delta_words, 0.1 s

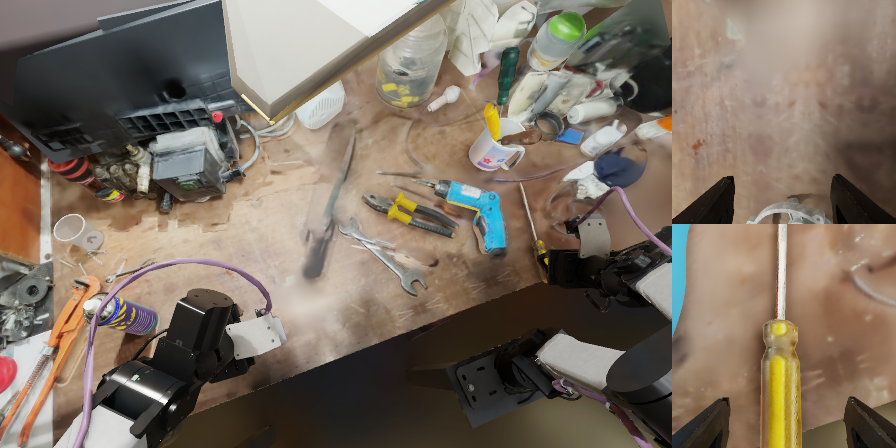R 449 649 216, -2 85 52, 100 0 3, 57. L -166 616 77, 13 90 41, 32 36 -88, 48. Camera 700, 0 91 41, 100 0 0

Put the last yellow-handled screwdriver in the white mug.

R down 18 away 5 tipnear 1 cw 1 tipright 1 open 1 L right 0 tipaway 0 open 1
